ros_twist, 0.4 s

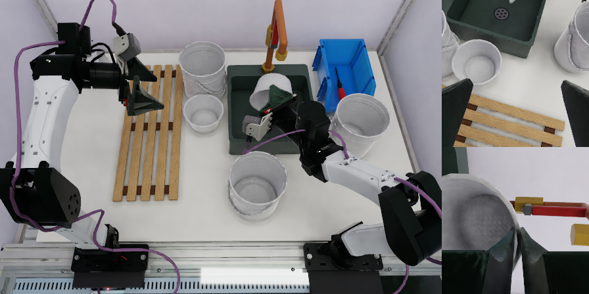R 388 -124 233, 82 56 -12, 14 1 99, 5. L 331 163 309, 23 -92 -33, -96 -27 10, 87. Camera -171 1 943, 48 1 -88, 0 -100 -1

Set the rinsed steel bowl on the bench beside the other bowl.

right_twist: {linear: {x: -0.036, y: 0.123, z: 0.051}, angular: {x: 0.00, y: 0.05, z: 0.48}}
right_gripper: {position: 0.000}
left_twist: {linear: {x: 0.010, y: -0.024, z: -0.010}, angular: {x: 0.00, y: -0.03, z: 0.03}}
left_gripper: {position: 0.087}
